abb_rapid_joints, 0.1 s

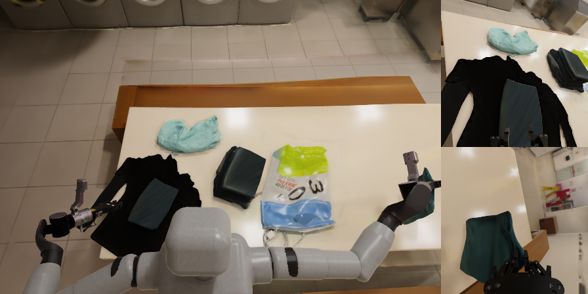R joints -7 72 35 -52 -14 33 29, 284 -947 357, 32 -82 -48, -18 -55 81, 10. L joints 65 65 -46 -98 -65 30 -46, 326 416 187, 53 -55 -65, -38 -84 40, 35. Camera -90 -41 1351, 51 -3 -86, -5 -100 0
T_ROB_R: MoveAbsJ [-6.6,72.2,34.7,-51.9,-14.3,33.0,29.3], vmax, fine, tool0;
T_ROB_R: g_MoveTo 9.5;
T_ROB_L: MoveAbsJ [64.8,65.1,-46.5,-97.8,-65.0,30.2,-45.6], vmax, fine, tool0;
T_ROB_L: g_MoveTo 35.0;

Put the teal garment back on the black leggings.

T_ROB_R: MoveAbsJ [-5.6,71.8,34.6,-53.9,-15.1,32.8,31.7], vmax, fine, tool0;
T_ROB_R: g_MoveTo 0.0;
T_ROB_L: g_MoveTo 36.2;
